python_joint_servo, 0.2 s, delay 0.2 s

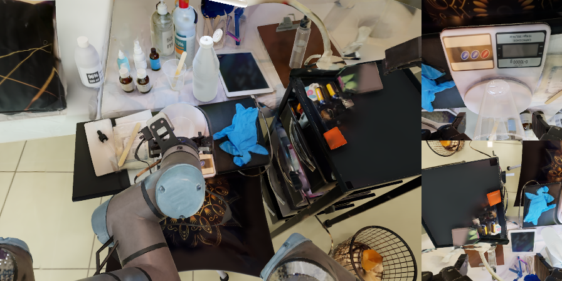R joints 45 -127 110 -95 -71 -40, 374 -366 423, 50 -2 -87, 2 100 -2, 87. L joints 20 -85 140 -165 -47 -61, 444 15 119, 74 0 -68, 0 100 0, 88. Camera 73 -1 752, 49 -8 -87, -9 -100 4
right.servo_j([0.786, -2.224, 1.924, -1.664, -1.233, -0.699])
right.gripper.move(0.087)
left.servo_j([0.355, -1.476, 2.436, -2.879, -0.818, -1.068])
left.gripper.move(0.088)

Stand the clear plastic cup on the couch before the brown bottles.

left.servo_j([0.372, -1.408, 2.441, -2.967, -0.825, -1.046])
left.gripper.move(0.065)
